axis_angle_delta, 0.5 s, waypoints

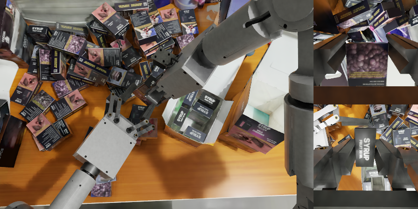R 533 -96 233, 11 33 -94, 82 -57 -11, 25. L 540 -64 151, 82 -48 -31, 57 75 34, 51. Camera 353 -82 728, 28 -3 -96, -2 -100 2

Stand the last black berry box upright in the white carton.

right gripper: 1.8
left position: 0.0 0.0 0.0; gripper: 6.8
